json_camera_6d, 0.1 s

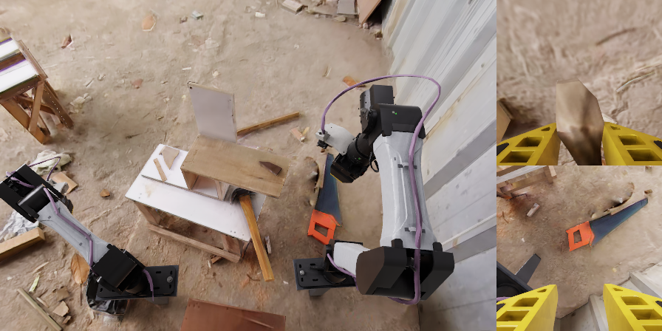R 235 3 731, -8 32 94, 62 -72 30, 35. L -700 182 1128, 1 53 85, 99 -12 7, 31. Camera 1132, 0 -53 -85
{"right": {"position": [0.235, 0.003, 0.731], "rotation": [-0.777, -0.615, 0.137, 0.624, -0.722, 0.299], "gripper": 0.035}, "left": {"position": [-0.700, 0.182, 1.128], "rotation": [-0.143, -0.837, 0.528, 0.990, -0.125, 0.070], "gripper": 0.031}}

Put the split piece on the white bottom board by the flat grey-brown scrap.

{"right": {"position": [0.235, 0.003, 0.731], "rotation": [-0.777, -0.615, 0.135, 0.623, -0.723, 0.299], "gripper": 0.035}, "left": {"position": [-0.700, 0.185, 1.131], "rotation": [-0.146, -0.834, 0.532, 0.989, -0.128, 0.070], "gripper": 0.018}}
